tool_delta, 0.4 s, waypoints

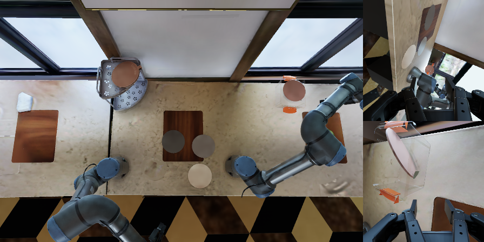R 954 1333 419, -52 85 9, 85 51 8, 51. L -82 1295 -318, 49 28 82, -20 -89 42, 51. Camera 1485, 2 98 21, 100 -2 0

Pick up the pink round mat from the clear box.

R628406541487470451499 L500500500500500500499
